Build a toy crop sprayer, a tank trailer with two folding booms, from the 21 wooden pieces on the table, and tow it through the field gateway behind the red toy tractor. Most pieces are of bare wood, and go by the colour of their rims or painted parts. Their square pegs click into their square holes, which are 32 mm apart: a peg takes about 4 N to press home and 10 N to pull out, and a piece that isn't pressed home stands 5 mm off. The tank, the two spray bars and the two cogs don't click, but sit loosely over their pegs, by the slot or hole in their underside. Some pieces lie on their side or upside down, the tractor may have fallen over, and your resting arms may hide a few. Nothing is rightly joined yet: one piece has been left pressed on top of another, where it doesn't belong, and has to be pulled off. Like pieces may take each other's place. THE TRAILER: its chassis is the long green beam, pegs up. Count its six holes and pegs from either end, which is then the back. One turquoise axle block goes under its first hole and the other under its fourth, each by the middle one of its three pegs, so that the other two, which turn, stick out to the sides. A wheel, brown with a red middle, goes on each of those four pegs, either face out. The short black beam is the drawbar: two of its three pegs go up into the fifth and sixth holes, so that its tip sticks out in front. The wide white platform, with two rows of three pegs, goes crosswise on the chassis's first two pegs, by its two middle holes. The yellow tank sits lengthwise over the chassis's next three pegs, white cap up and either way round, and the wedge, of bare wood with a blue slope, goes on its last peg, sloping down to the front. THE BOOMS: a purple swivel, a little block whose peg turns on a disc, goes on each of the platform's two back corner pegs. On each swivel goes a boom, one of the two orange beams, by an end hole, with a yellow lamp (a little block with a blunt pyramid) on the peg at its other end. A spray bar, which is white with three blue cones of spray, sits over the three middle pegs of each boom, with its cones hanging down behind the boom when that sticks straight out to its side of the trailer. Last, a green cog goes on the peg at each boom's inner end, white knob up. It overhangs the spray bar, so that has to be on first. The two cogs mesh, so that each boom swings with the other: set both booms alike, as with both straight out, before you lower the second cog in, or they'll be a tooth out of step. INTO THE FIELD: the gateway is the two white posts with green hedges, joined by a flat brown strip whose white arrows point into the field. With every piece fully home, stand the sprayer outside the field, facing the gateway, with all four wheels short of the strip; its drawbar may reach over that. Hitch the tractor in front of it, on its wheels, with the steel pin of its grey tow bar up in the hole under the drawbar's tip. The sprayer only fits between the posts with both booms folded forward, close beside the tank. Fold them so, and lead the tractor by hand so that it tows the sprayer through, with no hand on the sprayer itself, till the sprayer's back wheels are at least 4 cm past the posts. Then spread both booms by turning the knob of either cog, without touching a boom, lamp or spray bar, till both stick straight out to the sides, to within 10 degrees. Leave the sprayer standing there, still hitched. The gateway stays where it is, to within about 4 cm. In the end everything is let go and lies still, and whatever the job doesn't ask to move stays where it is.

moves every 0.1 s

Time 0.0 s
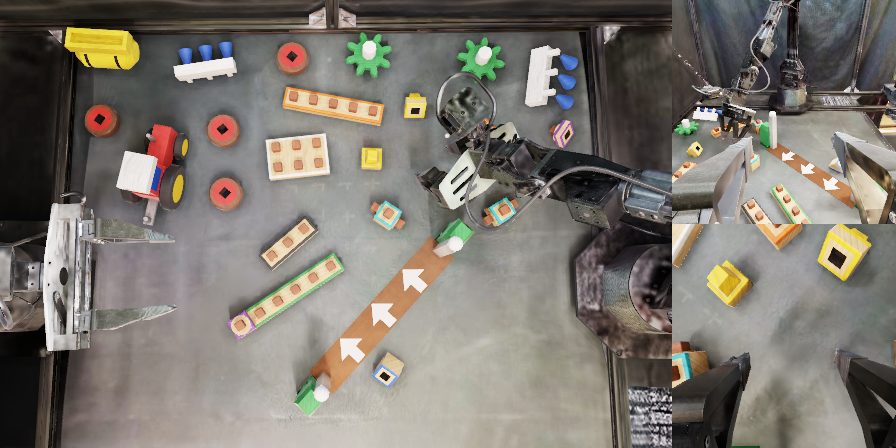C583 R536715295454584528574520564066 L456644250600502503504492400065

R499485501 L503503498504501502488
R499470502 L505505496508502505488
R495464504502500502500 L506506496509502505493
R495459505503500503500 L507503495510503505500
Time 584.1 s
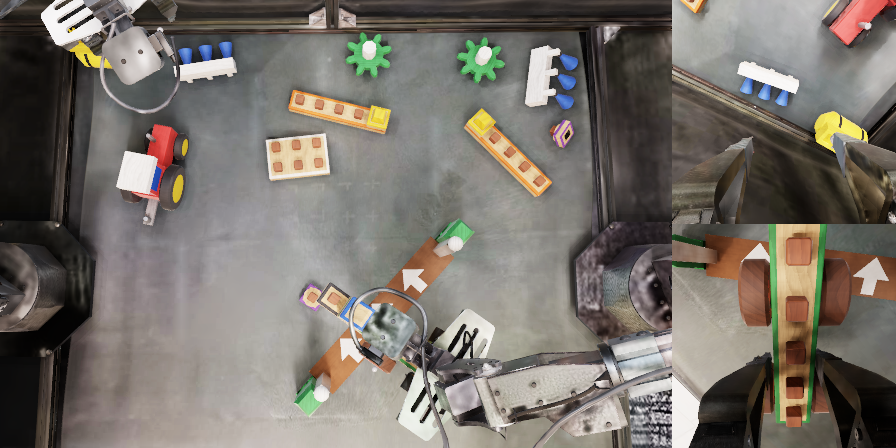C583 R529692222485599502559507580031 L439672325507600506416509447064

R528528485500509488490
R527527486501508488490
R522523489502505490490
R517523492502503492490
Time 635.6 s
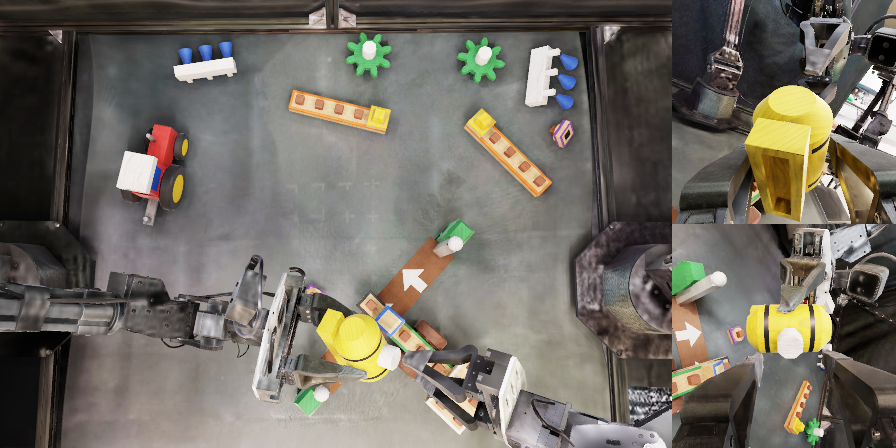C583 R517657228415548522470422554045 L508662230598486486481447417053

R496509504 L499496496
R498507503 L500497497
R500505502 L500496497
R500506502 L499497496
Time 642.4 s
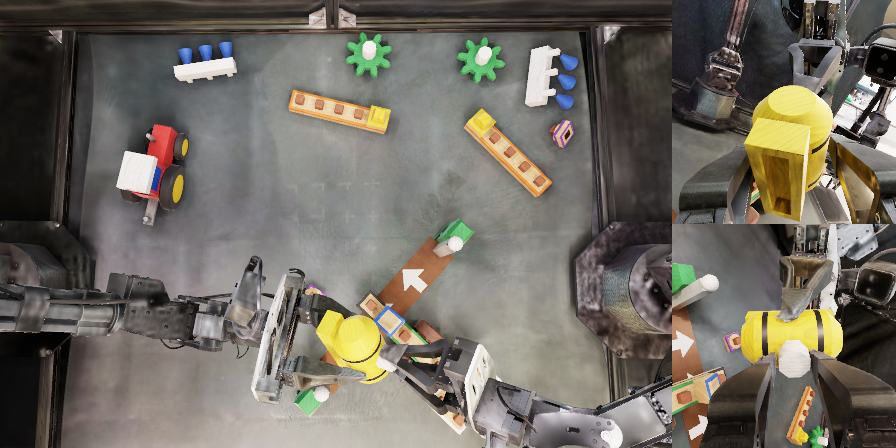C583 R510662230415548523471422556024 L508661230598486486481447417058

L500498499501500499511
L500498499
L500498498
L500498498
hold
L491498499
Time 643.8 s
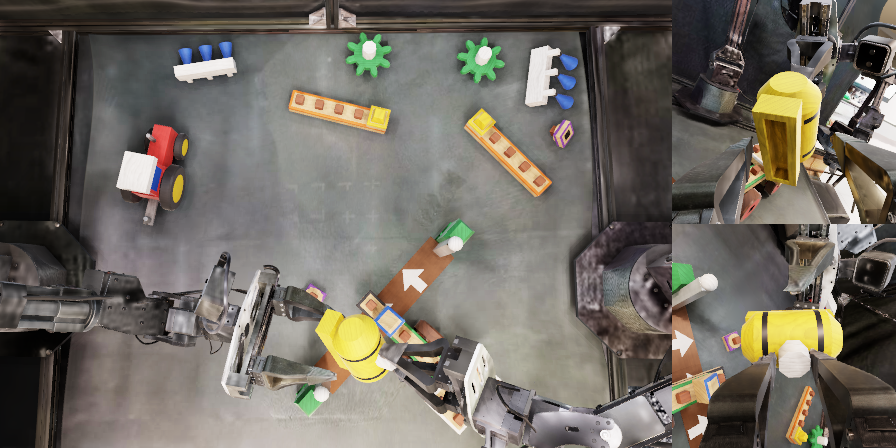C583 R510662230415548523471422555024 L499663231598486486481447417064

L490499499
L493498500
L496497500
L498497500
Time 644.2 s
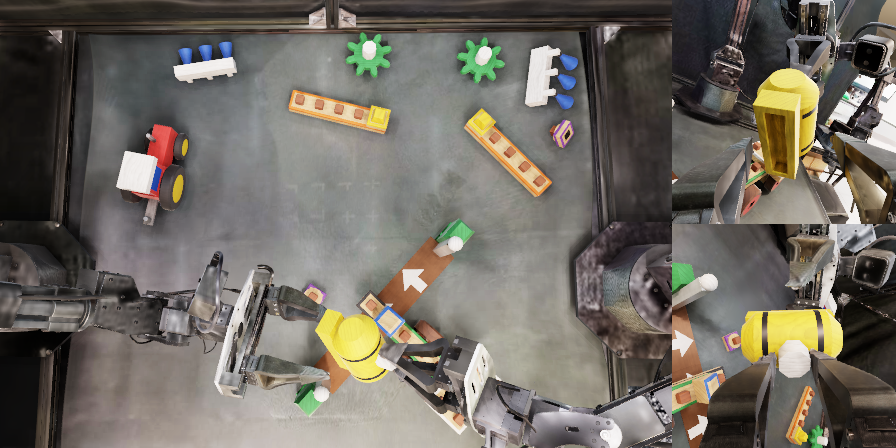C583 R510662230415548523471422555024 L497663231598485486480447417064

L498498500
L498498500
L499497499
L499498499
L499498500
L499497498
L498499499
L499498500
L499498500
L498498498
L498498499
L498498499
L498499499
L498498500
L499498500
R499499507501504497490 L484498502
R499497514501508495490 L469501504500500500500
R498498514501508495490 L470500503
R499500518500510491490 L467499504
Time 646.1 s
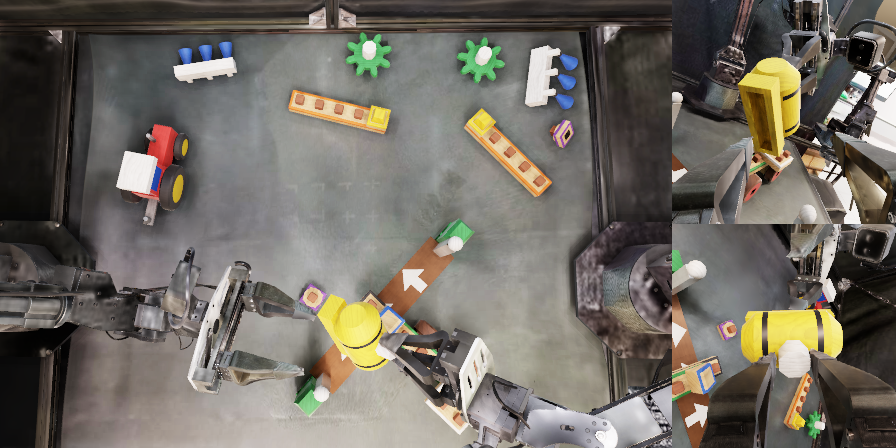C583 R510661234420552530471423556024 L489663233598485486480447418064

R501500520500512488490 L462501505
R502501516499510490490 L472499503
R505502513499509488490 L485500501
R506502509497508485490 L494503499
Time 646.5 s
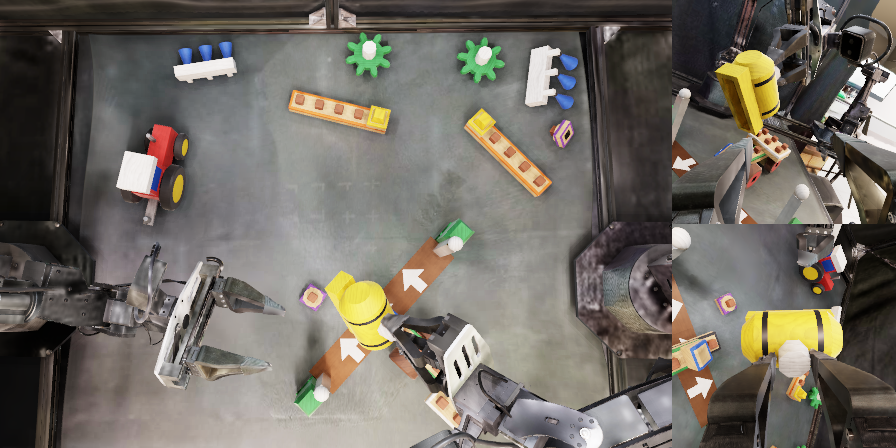C583 R512661239430561538468426559024 L481663234598485486480447418064

R509503508496508482490 L498501498
R510504505494507481490 L498501500
R512505500493504480490 L498501499
R513505497492503480490 L498502500
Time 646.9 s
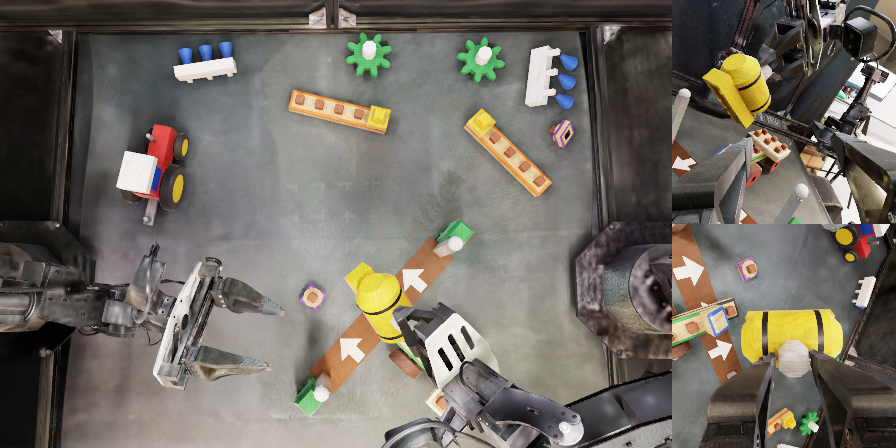C583 R516663241450577539457438566024 L481663234598485486480447418064

R513506494491501481490
R513506492490500481490 L499502500
R512507489489498482490 L499502500
R511508486488497482490 L499502500
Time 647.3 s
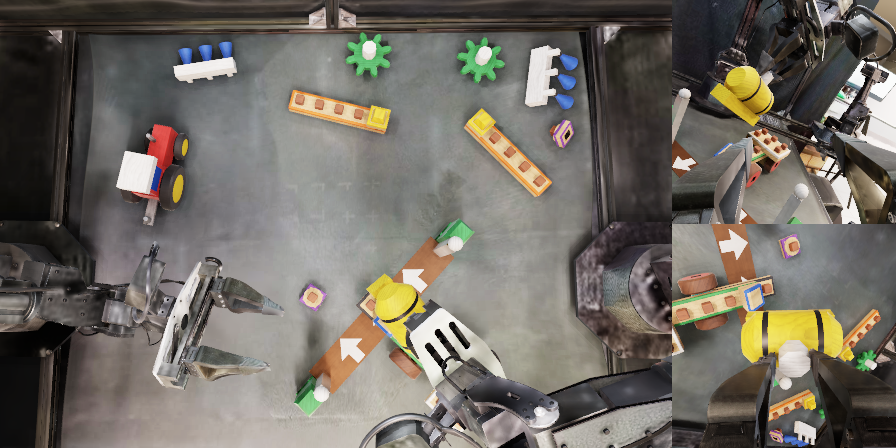C583 R522665238472592529443460572024 L481663234598485486480447418064

R511512484487496483490 L499502500
R511514482487495484490
R509515481486494485490
R508515480487494487490 L499502499
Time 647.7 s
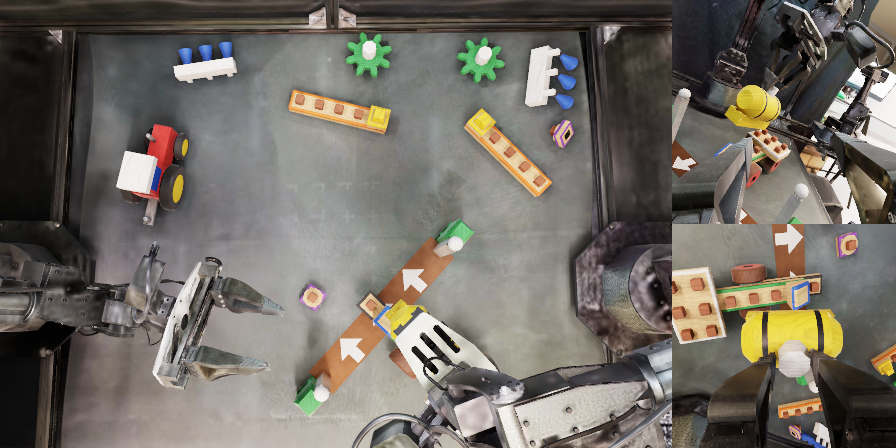C583 R526670232489598514433483572024 L481663234598485486480447418064

R505510485489496491490
R504509489493497494490 L499502499
R502510493495498496490 L499502500
R502510495496498497490 L499503499
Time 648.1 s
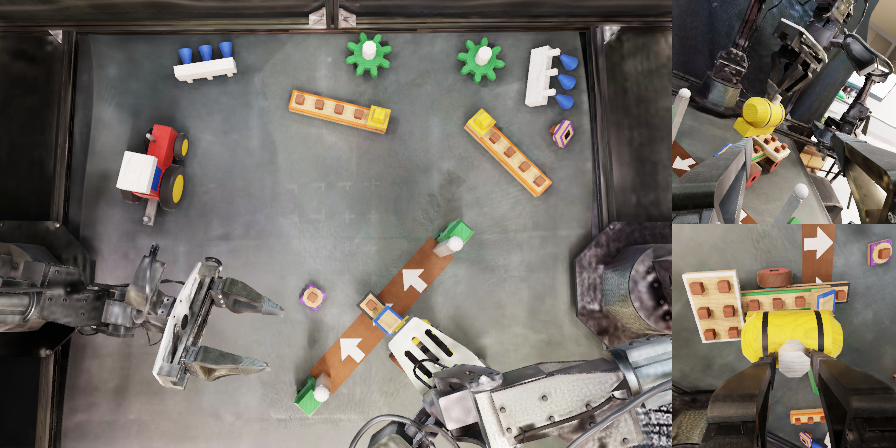C583 R527674228496600506430493571024 L481663234598485486480447418064

R502510496497498498490
R504512496497498497490 L499503500
R504512497497498497490 L499502500
R504513497497498496490 L499502500
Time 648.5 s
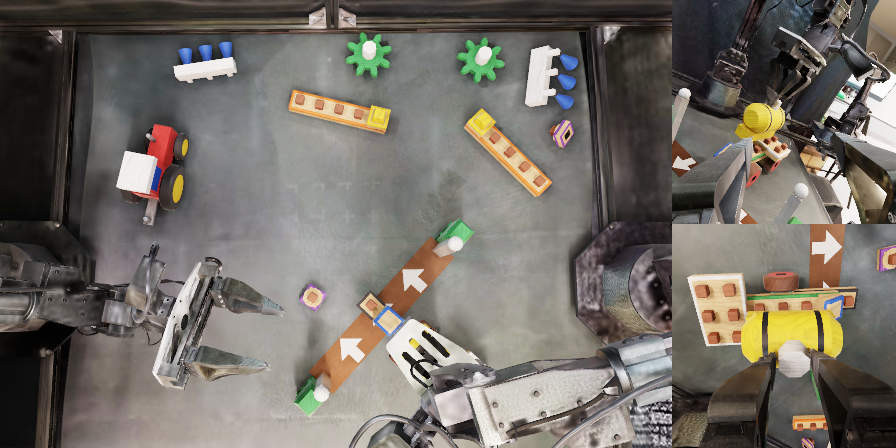C583 R528676227498600503429496570024 L481663234598485486480447418064

R504510498498499497490
R503506498
R502504499 L499503499
R502504499 L500501500
R502503499 L500502500
R503504500
R503503499
R502503498
R502504499
R502503499
R503504499
R502504499
R503503499
R502504499
R502506499496498500490
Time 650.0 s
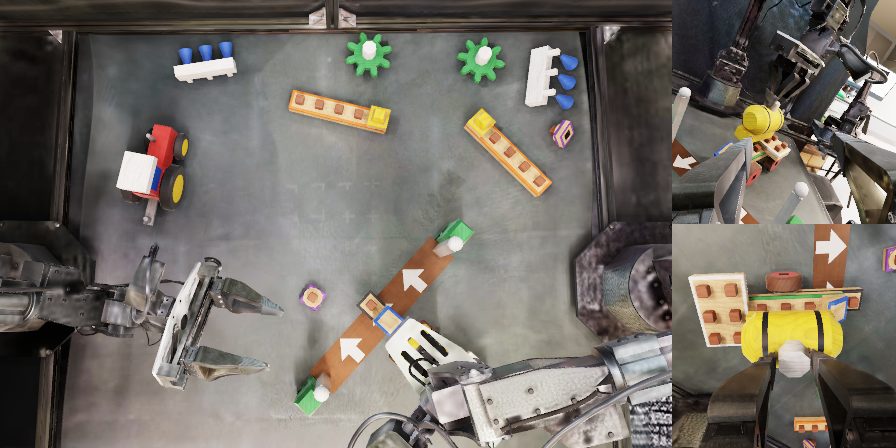C583 R528678227499600502429497570024 L480663234598485486480447418064

R502509498494498500490
R502512499496499500490
R503511499
R503511499
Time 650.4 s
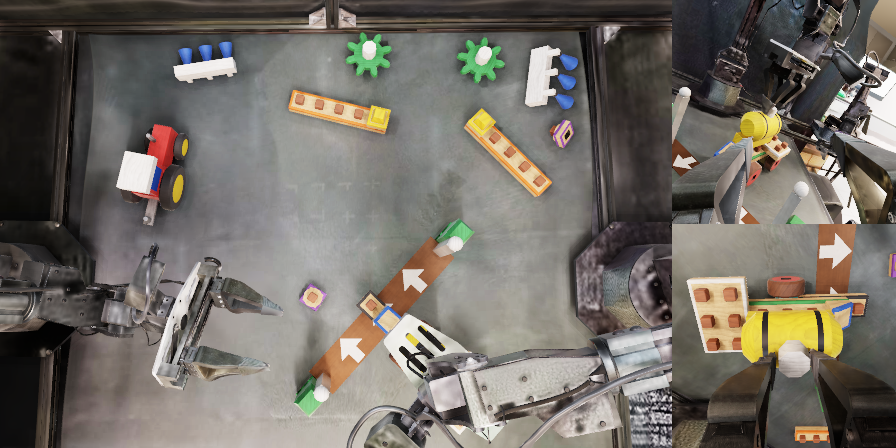C583 R528681227498600500428499570024 L480663234598485486480447418064

R503510499
R503511499
R503511499
R502511499
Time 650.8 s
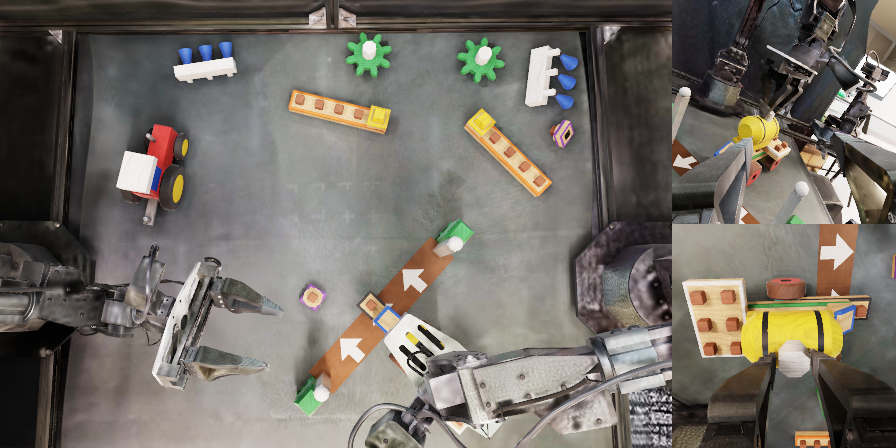C583 R528683227498600499428499570024 L480663234598485486480447418064

R502509500
R502507500
R503505499
R502504500
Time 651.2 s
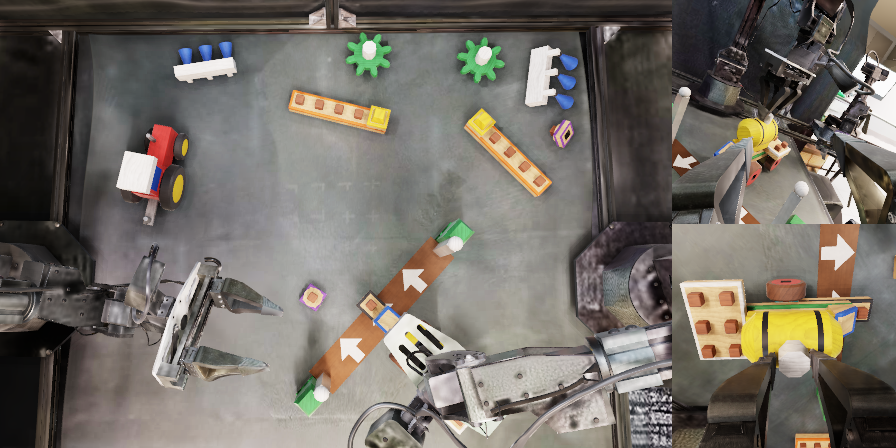C583 R528684227498600499428499570024 L480663234598485486480447418064

R503505499
R503503499
R502501499
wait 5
R499497500
R498494501
